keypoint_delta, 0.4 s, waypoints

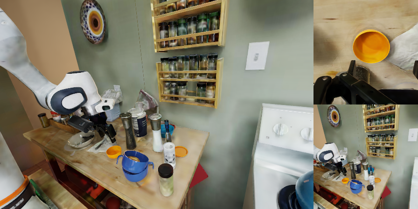R -269 368 575, 10 98 14, -80 -1 60, 87. Camera 460, -3 34 94, 100 8 0

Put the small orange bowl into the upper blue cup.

R514528499501499498503502500
